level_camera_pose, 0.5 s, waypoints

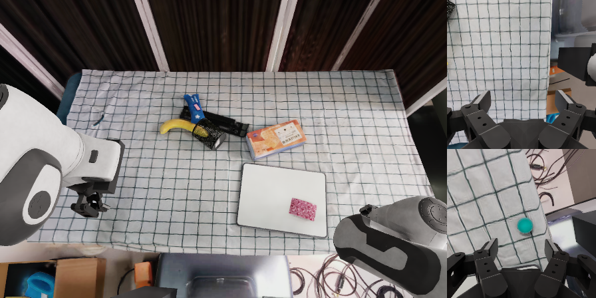R 390 794 72, 1 100 0, -34 0 -94, 64. L -262 544 147, 1 100 0, -5 0 -100, 85. Camera 857, -1 92 40, 100 1 0
R598699268501600500466500406064 L434636287501600500495500400085

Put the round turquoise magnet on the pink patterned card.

R599698264501600500468500405062
